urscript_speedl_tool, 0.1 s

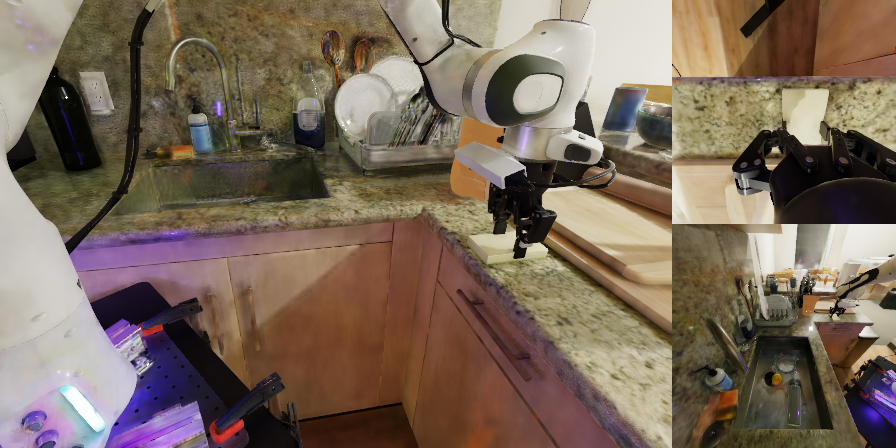R 309 326 537, 1 100 1, -17 -1 99, 58. Camera 341, 0 47 88, 100 0 0

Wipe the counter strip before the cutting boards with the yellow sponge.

speedl(in_tool([-0.004, -0.125, -0.004, 0.00, 0.00, 0.00]), a=5)
rq_move(205)
